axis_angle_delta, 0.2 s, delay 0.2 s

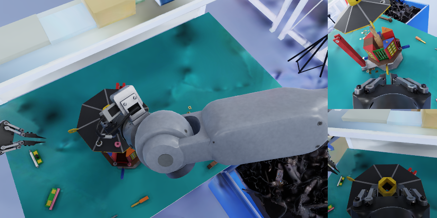R 451 121 350, 58 42 -70, 58 -81 -1, 40. L 436 347 245, 9 -71 -70, -92 20 -32, 10. Camera 167 11 906, 45 -5 -89, -12 -99 0

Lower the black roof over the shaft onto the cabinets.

right position: -0.3 -0.1 -3.3; rotation: -0.56 0.83 0.05 0.6; gripper: 0.0
left position: 0.0 0.0 0.0; gripper: 0.9
